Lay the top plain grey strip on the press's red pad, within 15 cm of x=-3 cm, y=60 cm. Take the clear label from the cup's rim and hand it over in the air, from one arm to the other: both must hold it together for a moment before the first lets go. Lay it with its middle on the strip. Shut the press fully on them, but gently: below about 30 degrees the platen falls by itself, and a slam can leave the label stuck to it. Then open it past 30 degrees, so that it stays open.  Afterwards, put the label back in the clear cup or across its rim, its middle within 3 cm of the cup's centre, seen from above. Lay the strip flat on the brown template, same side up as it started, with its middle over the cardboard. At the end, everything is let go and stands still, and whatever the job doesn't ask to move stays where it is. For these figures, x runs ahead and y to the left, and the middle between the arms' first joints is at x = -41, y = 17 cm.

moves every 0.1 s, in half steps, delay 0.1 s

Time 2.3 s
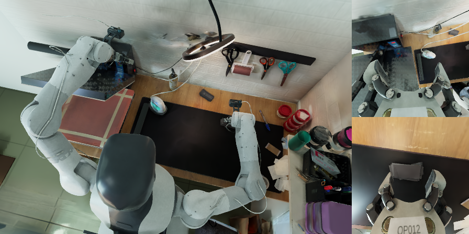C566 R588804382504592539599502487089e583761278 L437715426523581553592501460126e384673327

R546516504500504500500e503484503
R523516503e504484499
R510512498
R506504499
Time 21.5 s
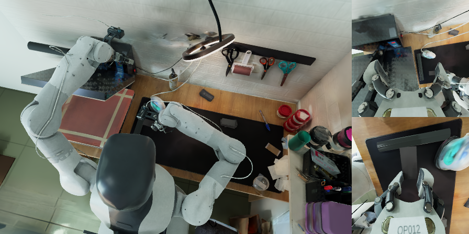C566 R461780367457589515537502593037e556739316 L437715426523581553592501460126e384673327

R368484504502480500500
R365484502500482500500
R364486503500482500500
R370492505500488500500
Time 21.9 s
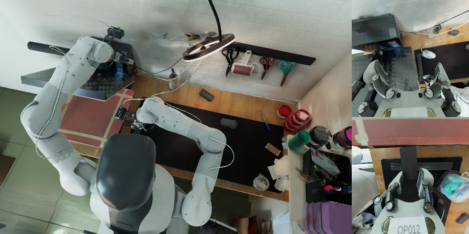C566 R437778367455589510525502597037e537735324 L437715426523581553592501460126e384673327

R375496508500494500500
R400502509
R420506509
R457514509e454488496
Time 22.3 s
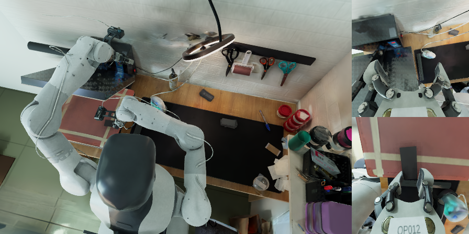C566 R414777368455589508520502598037e516733327 L437715426523581553592501460126e384673327

R478518505e479490496
R500512508
hold
hold
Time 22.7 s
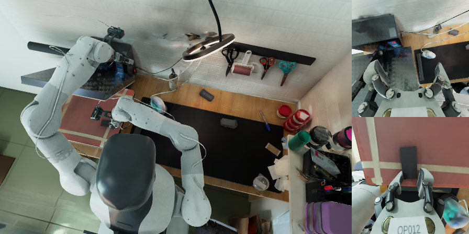C566 R410780369455589508521502598037e511732327 L437715426523581553592501460126e384673327

hold
R498498498502498500514
R498500498502498500509
R500500500500498500506
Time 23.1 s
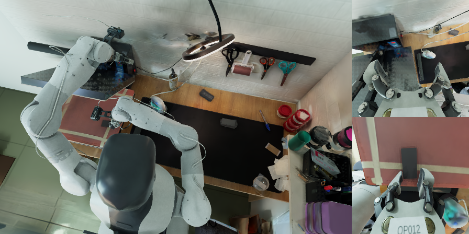C566 R410780369455589508521501598043e511732327 L437715426523581553592501460126e384673327

hold
hold
hold
R509486496
R517470494
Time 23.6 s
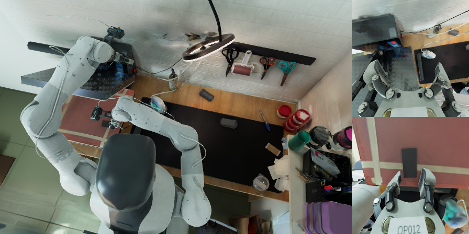C566 R411780369455589508520502598046e513731327 L437715426523581553592501460126e384673327

R557462488
R594464480
R622476480504504491500
R628486477506506480500
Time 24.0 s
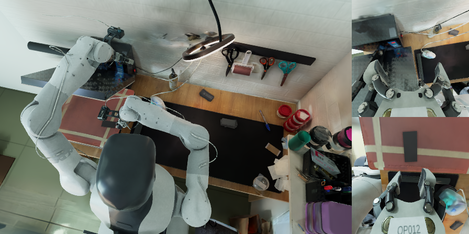C566 R428774366457590509522500598046e526727326 L437715426523581553592501460126e384673327

R630502476506508470500e576446471
R635514481508512461500e560438467
R640520486509512455500
R638520485509512457500
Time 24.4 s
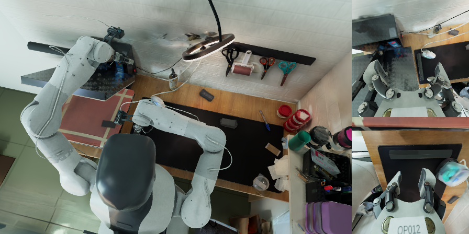C566 R454776361482597515527490596046e540719320 L437715426523581553592501460126e384673327

R636520487509514457500
R636520485507512458500e530444461
R635518483508512459505e530442457
R642516484510514459505
